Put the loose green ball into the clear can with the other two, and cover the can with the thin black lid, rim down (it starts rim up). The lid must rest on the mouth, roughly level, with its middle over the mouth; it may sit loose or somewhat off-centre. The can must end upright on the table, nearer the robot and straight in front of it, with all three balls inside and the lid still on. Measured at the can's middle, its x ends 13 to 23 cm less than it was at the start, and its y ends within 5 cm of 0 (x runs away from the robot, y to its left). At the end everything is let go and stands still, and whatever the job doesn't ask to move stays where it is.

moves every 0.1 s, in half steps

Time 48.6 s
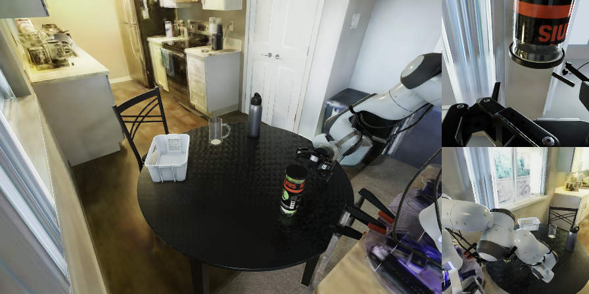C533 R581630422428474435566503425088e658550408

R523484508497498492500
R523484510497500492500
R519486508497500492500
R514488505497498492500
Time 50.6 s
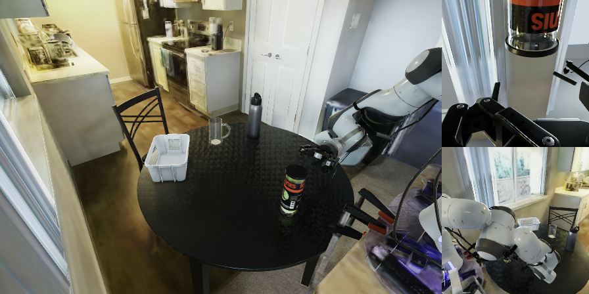C533 R584628424427476435567499425088e661547408

hold
hold
hold
hold
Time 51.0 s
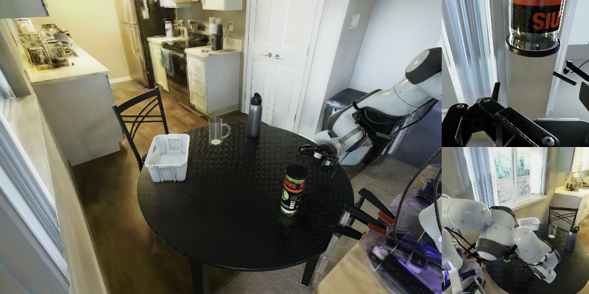C533 R584627424428476435567500426088e661547408

hold
hold
hold
hold
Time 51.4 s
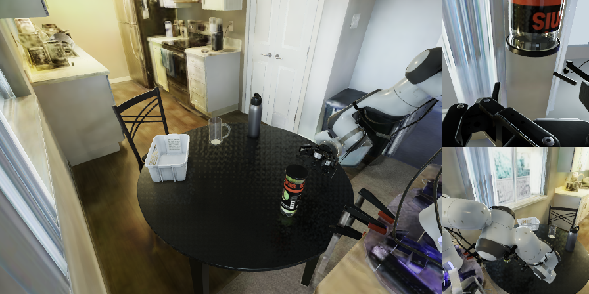C533 R584627424428476435567500426088e661547408

hold
hold
hold
hold
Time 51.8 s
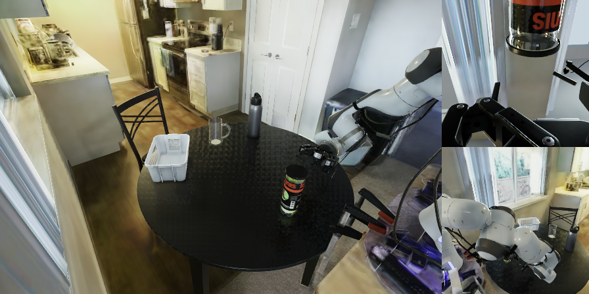C533 R584627424428476435567500426088e661547408

done
